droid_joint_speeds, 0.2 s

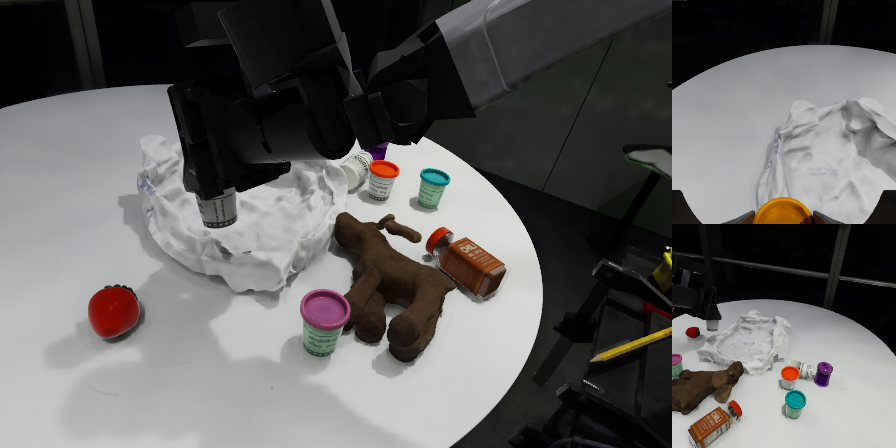R joints 32 124 86 8 31 16, 528 235 127, 90 -5 -42, -6 -100 0, 46. Camera 201 482 360, 45 -69 -56, -78 -61 14

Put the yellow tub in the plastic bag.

[-0.21, 0.18, 0.31, -0.19, 0.14, 0.11, 0.97]
